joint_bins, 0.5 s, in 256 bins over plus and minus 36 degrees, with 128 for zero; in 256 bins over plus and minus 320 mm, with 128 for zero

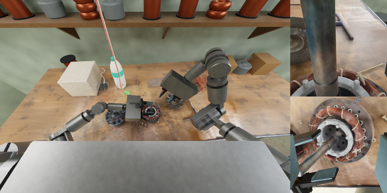R joints 152 -108 60 94 49 -127 -86, 380 -112 198, 5 40 -91, -34 -85 -40, 51. L joints -104 -84 145 -102 -67 39 50, 346 -31 123, 3 -98 -17, -100 -3 0, 62. Torso joints 229. Base. Head 0 54. Camera 77 1 632, 58 1 -82, 0 -100 -1

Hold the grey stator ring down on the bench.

106 141 127 118 137 155 222 158 128 128 128 128 128 128 128 188 128 128 128 128 128 128
